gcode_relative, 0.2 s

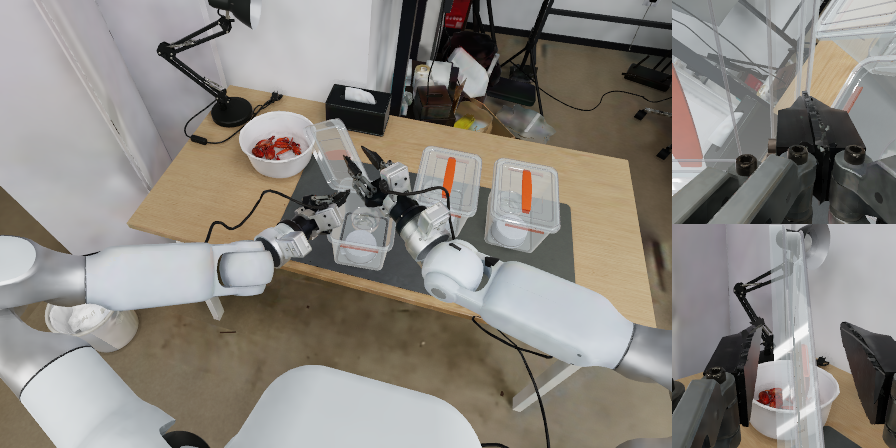R 593 122 366, 68 73 7, 73 -68 5, 41. L 598 137 241, 90 -40 -18, -39 -54 -74, 2. Camera 37 7 924, 56 16 -81, 26 -97 -1

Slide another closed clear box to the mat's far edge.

T1 G91 G1 X2.2 Y2.3 Z0.5 A0.0 B0.0 C0.0 S0.0
T2 G91 G1 X0.0 Y0.0 Z0.0 A0.0 B0.0 C0.0 S0.0
